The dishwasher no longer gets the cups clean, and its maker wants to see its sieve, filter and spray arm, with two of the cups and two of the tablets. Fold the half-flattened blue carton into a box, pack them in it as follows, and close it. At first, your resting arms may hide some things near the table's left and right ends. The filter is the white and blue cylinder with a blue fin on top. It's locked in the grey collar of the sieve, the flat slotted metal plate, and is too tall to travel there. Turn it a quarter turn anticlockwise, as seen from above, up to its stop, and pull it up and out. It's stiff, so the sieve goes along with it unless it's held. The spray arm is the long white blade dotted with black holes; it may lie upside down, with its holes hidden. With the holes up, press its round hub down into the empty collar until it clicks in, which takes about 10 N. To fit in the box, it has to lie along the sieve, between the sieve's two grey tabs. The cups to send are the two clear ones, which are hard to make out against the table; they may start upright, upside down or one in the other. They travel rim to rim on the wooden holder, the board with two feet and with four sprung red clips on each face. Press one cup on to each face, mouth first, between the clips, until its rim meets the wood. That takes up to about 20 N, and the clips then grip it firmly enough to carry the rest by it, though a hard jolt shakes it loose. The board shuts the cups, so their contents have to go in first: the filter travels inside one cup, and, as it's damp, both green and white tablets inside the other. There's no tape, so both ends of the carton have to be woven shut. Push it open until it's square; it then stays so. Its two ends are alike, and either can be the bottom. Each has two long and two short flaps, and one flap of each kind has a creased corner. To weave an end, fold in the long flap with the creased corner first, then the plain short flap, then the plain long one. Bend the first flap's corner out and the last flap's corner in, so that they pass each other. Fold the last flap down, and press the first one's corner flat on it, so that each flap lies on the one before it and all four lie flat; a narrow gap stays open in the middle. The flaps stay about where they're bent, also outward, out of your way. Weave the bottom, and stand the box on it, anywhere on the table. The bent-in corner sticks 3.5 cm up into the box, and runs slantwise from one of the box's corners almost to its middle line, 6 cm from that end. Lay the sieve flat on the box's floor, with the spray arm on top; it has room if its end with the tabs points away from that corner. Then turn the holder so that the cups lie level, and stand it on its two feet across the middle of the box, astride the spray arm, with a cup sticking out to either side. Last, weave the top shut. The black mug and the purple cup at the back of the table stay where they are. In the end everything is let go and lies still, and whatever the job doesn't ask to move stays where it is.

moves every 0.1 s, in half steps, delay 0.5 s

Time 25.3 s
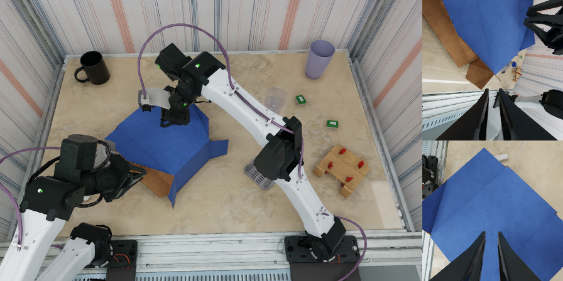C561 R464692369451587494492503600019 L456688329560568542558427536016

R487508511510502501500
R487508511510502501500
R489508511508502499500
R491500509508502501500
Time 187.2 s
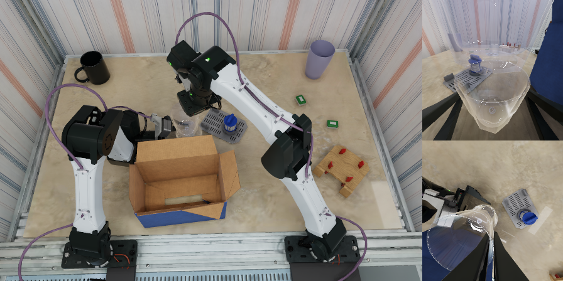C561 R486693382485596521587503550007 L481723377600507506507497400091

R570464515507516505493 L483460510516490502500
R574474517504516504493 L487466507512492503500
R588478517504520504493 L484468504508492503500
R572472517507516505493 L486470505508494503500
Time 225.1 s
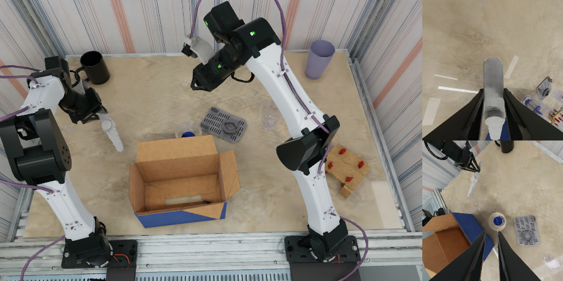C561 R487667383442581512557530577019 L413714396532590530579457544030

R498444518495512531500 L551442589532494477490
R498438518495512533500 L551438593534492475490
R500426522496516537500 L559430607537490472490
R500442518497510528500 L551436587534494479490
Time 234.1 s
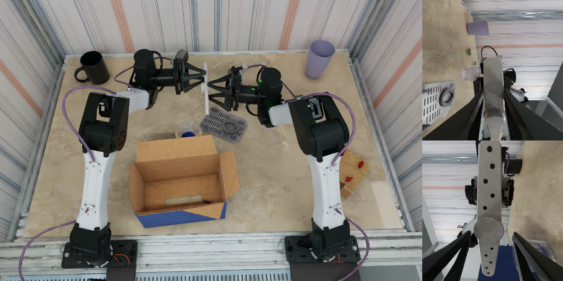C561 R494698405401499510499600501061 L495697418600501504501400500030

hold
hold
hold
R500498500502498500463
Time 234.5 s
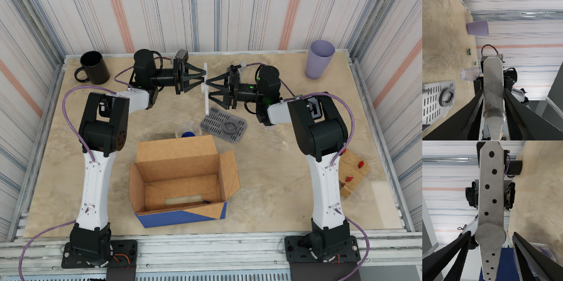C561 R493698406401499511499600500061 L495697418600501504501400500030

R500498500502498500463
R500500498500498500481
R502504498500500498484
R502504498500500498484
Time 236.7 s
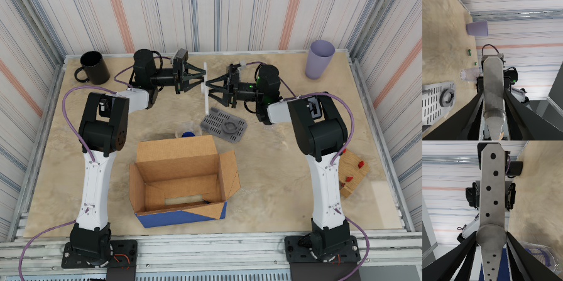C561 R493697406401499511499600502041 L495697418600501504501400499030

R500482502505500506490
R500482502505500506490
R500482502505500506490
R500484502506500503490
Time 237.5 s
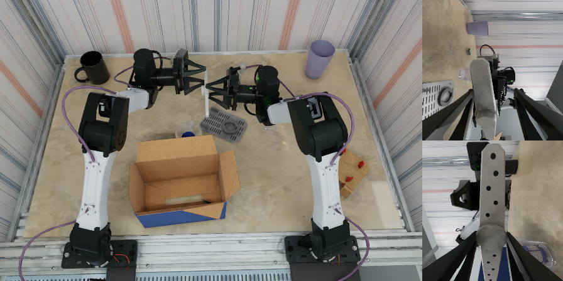C561 R493700406401501511501600497041 L495697418600500504500400501060

R531504489500494496490 L445522493492500505500
R531512491497494492490 L461528492491500507500
R523510490499492488490 L477534490489502507500
R515510484498488484490 L485536487489502507500
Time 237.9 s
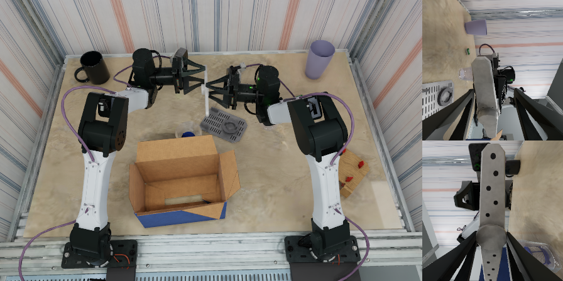C561 R493698406401500511500600499041 L493695417600500503500400498060

R510506479498486482490 L483536488491502507500
R512498477500484480490 L481534490491502507500
R512482483508484481490 L481534490491502507500
R513472485514484483490 L483532490490502505500
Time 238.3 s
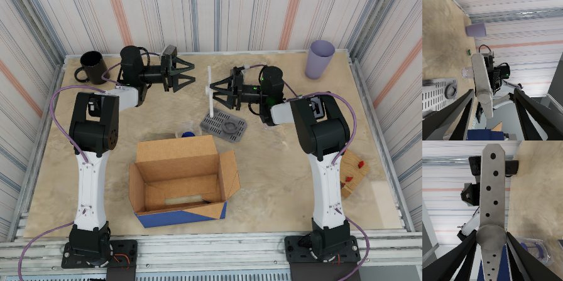C561 R497701406401502510502600498041 L486694417600501504502400495060

R514470483517482484490 L485528489492502505500
R514474479515482484490 L485524487494502505500
R514476477513480485490 L485522487494502505500
R516476474513480485490 L483520488494502505500
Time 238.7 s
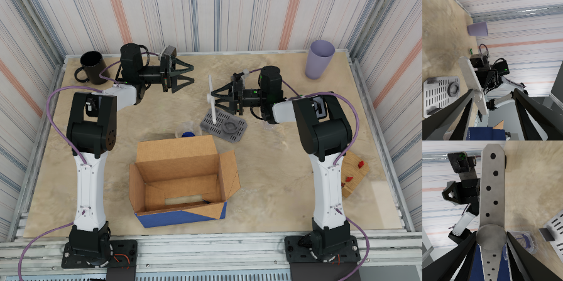C561 R497707404401513505512599495041 L485694417600504504504400494060

R517476472514480483490 L483524488493502507500
R519482470512482481490 L483528486491502507500
R521492470512482477490 L482528482491500509500
R521498470512480475490 L480524478491500511500
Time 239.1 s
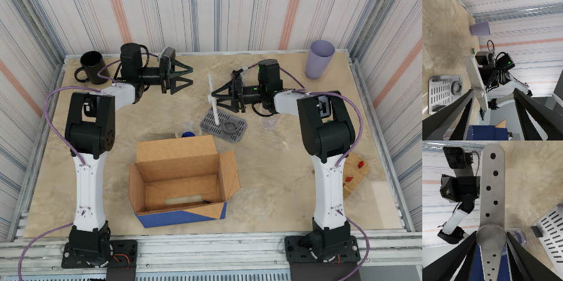C561 R498708403403523500523597504041 L484695416600506504506400492060

R523506472515478470490 L478518482502498516500
R525520471515476464490 L475516488510498519500
R529538467514474458490 L473518487520498522500
R530546461512470455490 L468522481525498526500
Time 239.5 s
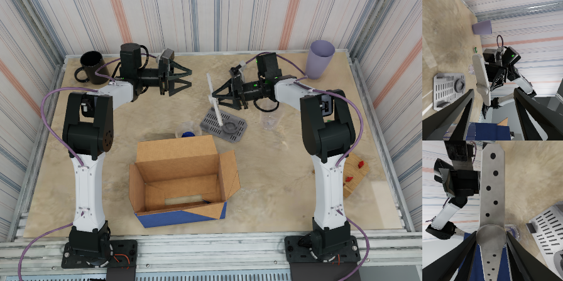C561 R499706402405531495530594514041 L483697414600509503509401493060

R530542457512468455490 L463526471527498531500
R528536457514466454490 L460526466532500535500
R524534453514466456490 L458522462534502537500
R520532454514466456490 L458524460534502539500
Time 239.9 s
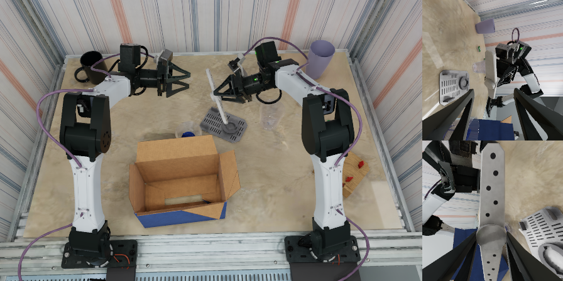C561 R502704403411546494541585532041 L482697413599516504516403485060

R522532458514466454490 L457532456532502539500
R525532463516468454490 L455542454530502539500
R527530465516468454490 L455546456528502539500
R527530465515470452490 L454544460530502539500
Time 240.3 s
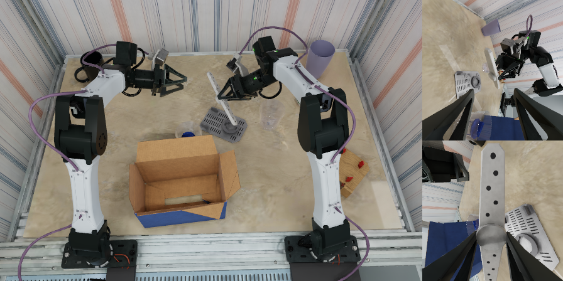C561 R506708403424564493553569549041 L477697410595529510530411466060

R527522467515470452490 L454542460530500539500
R527518469518470454490 L456538462530500539500
R529514469518470454490 L456536466532500539500
R531510469518472454490 L457532472536500539500
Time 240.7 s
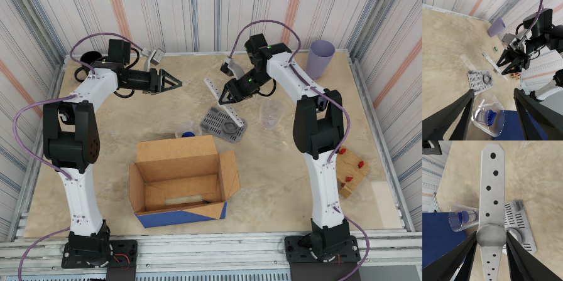C561 R507712402440580494558549565041 L472695406589542518545428446060

R533506469519472452490 L455532474536500539500
R533504467519472452490 L457532474536500539500
R529494469518474460490 L457530476536500539500
R524482474519476468490 L459530474536500539500
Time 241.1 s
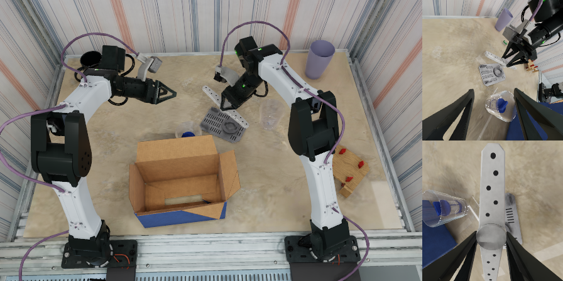C561 R509717401458591499557527577041 L467696399580553527556449435060

R518480480514482479490 L465530471532502535500
R512482483511486487490 L473530471525504530500
R508484483505490491490 L479530474520506524500
R508482481501492494490 L486532483510504517500
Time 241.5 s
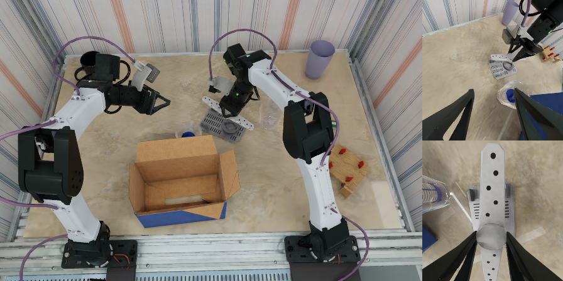C561 R511723398479598503551508586041 L462697394570560539563474427060

R508482479500492496490 L491532491503504512500
R508486477498494496490 L496530496499502506500
R509492473496494496490 L497532494494502505500
R509492473496494496490 L497532492494502505500
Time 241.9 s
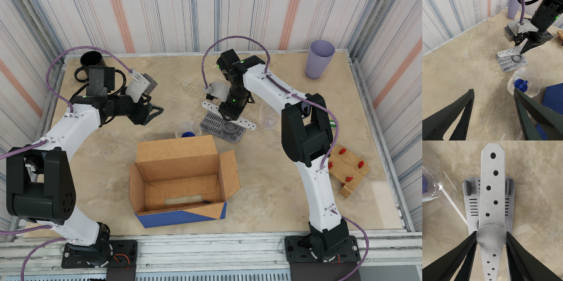C561 R512725398485599508546500589041 L457696390562562549565496424060

R509492473496494496490 L497532492492500503500
R509492473496494496490 L499530492492500503500
R508486475496494496490 L500522496494500501500
R508482475498494496490 L500516498
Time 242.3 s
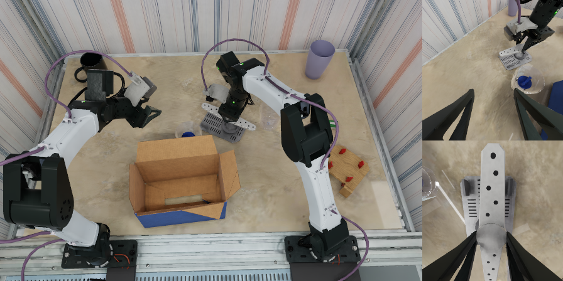C561 R512727398485599509546499589041 L456696390560562551564501423060

R508478477498494496490 L502514500
R508478477496494496490 L502512500
R508474477496494496490 L502510500
R508474477498494496490 L500508500
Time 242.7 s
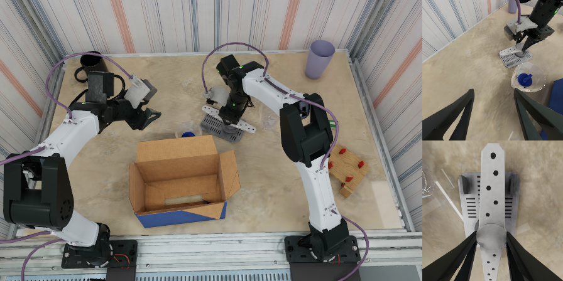C561 R512729397486599508545499589041 L456698388559563550564501423060

R506474479 L502504500
R508478479
R508492483496498496490
R509506487493500495490
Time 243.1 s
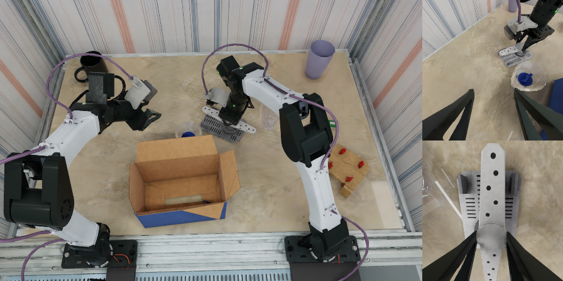C561 R512729397485599508545499589041 L456700388559564550564500423060

R507514489494502497490
R505512493
R502510498
R500506502
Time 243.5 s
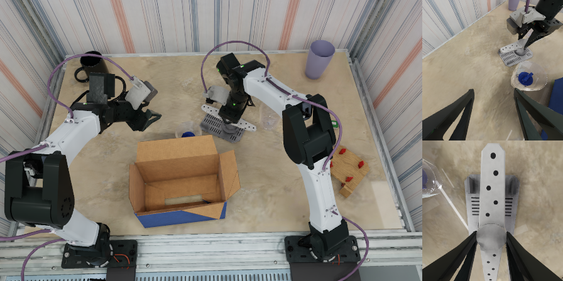C561 R512725395485598509543498590041 L456700389559564549564500423060

R500504504
R498504504
R498504504
R500504504
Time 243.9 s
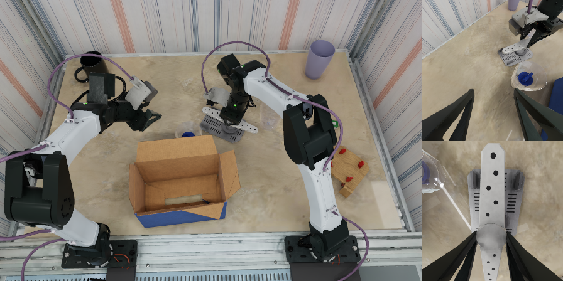C561 R513726394486599507543500590041 L456700388559564549564500423060

R500504504
R498504504
R498504504
R500504504
R500504504
R501514508
R503522514
R503530514
R501538512
R501530512
R503528510
R505530506
R506534503
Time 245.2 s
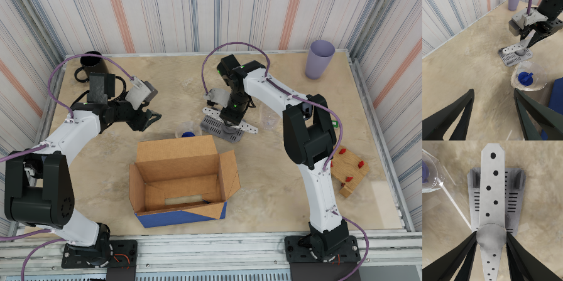C561 R513727394487599506543500590041 L456700388559564549564500423060

R508536499
R510536499
R510536497498500496490
R508528501
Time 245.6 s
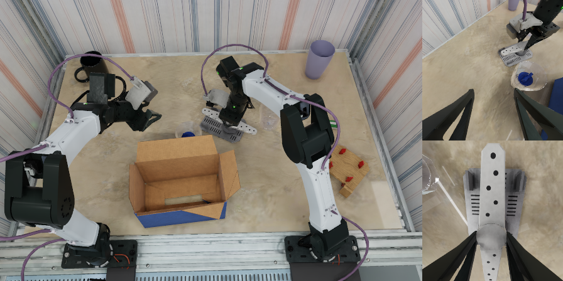C561 R512729395486599507543499590041 L456700388559564549564500423060

R506522503
R504522504
R506522503
R504522504
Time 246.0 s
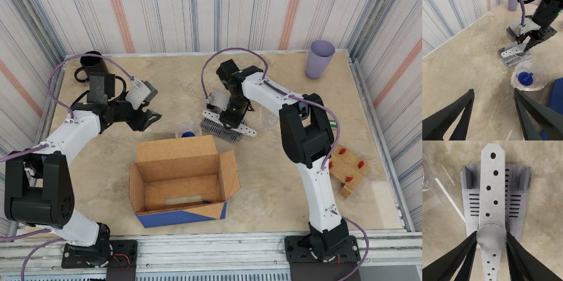C561 R513732394487599506543500590041 L456700388559564549564500423060

R504522502
R504520502
R504520502
R504520502
R504520502
R504520502
R504520502
R504520502
R504520502
R504520502
R506512499
R508504497498500498490
R508500497
R508494499
R508494503
R509492505
R509494507
R509496507500500500490
R507502505
R507506505
R504508504
R506514501
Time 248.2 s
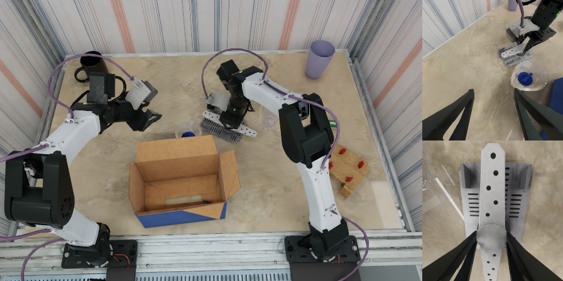C561 R513732395486599506543500590042 L456700388559564549564500423060

R506518499
R508522499
R508522499
R508522499
R506522499
R508522499
R508522499
R506522499
R506522499
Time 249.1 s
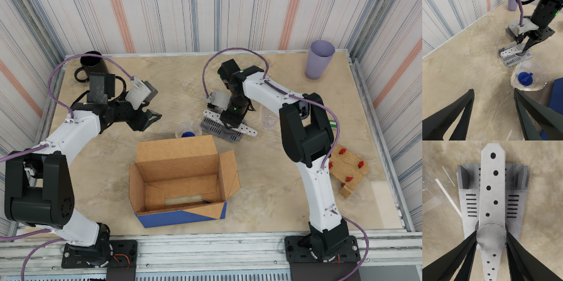C561 R513732395486599507544500590042 L456700388559564549564500423060

R506522499
R508522499
R508522499
R508522499
R506522499
R508522499
R508522499
R506522499
R513532491493500493490
R520544480489500491490
R526556473487500487490
R529566465483500486490
R534578458478500482490
R539590450474500478490
R544600441470500477490
R550610435465500473490
R546606439467500475490
R546606439467500475490
R544606441467500475490
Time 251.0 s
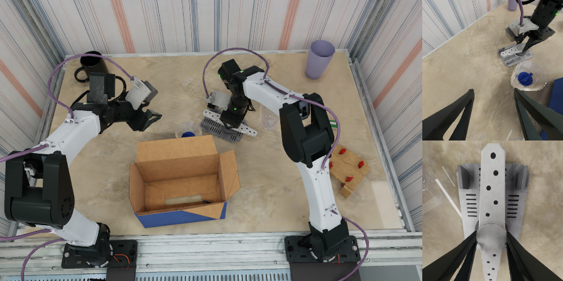C561 R513732395485599507544500590042 L456700388559564549564500423060

R544606441467500475490
R537590452474500480490
R529574465480500484490
R522558476485500487490
R517544484491500491490
R511532493495500494490
R504518502500500498490
R508508497498500496490
R511498491495500494490
R511488491495500494490
R511478493495500494490
R508468497498500496490
R506456501
R506456501
R506458497
R503460492
R501462490
R499462492
R499462492
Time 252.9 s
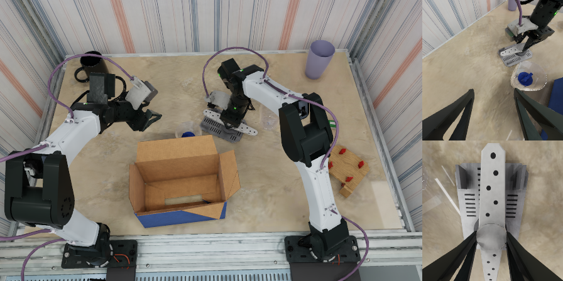C561 R513732396487599506544500590042 L456700388559564549564500423060

R499464494
R499470494
R499476494
R498478498
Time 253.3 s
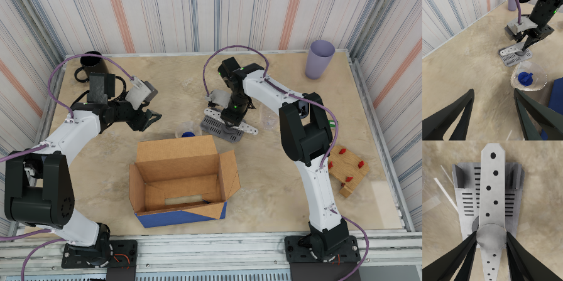C561 R514731396488599506544500590042 L456700388559564549564500423060

R496478502506498503490
R496478504506498503490
R496480504506498503490
R496490502
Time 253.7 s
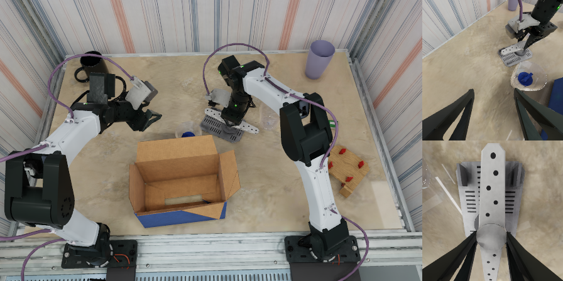C561 R515730395489599504544501590042 L456700388559564549564500423060

hold
R500508500
R500508502
R500508500
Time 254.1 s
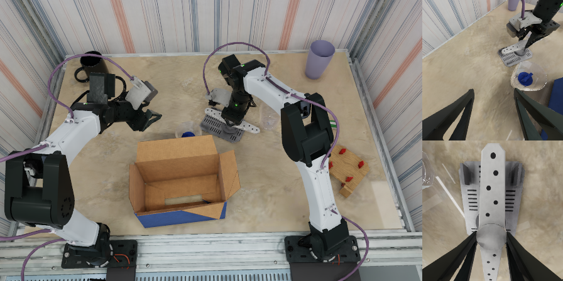C561 R515727395488599506544500590042 L456700388559564549564500423060

R500508498
R500508498
R502508500
R500506500
R500504502
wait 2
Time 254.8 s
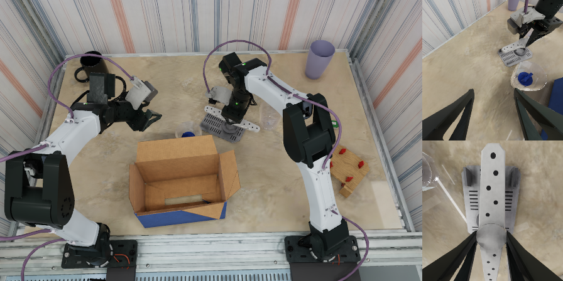C561 R515726395487599506543500590042 L456700388559564549564500423060

hold
R496510500
R492518501502500502490
R494524501
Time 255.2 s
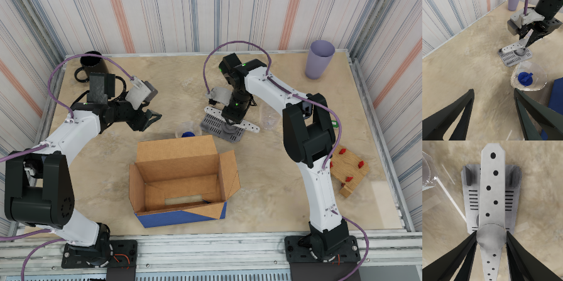C561 R515727395487599506543500590042 L456700388559564549564500423060

R498530500
R496516502
R494514505
R496518502
R496518500
R498522498
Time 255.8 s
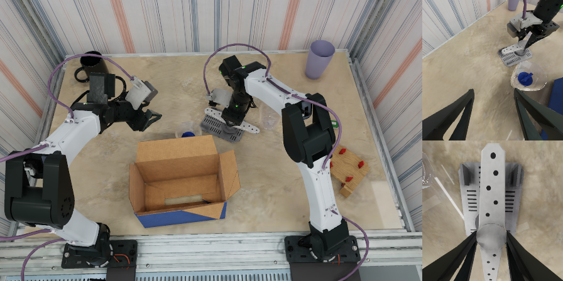C561 R515730395487599506543500590042 L456700388559564549564500423060

R500522496498502498490
R499524494
R500520496
R499518494
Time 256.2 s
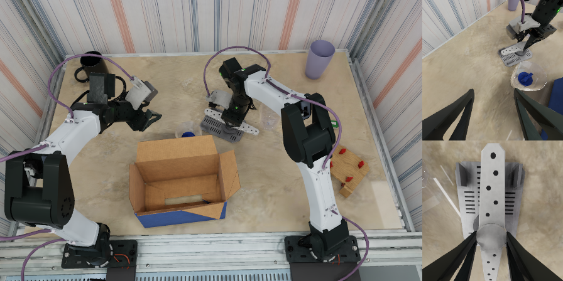C561 R514731396487599508543499590042 L456700388559564549564500423060

R499520494
R499520494
R497520494
R499518494
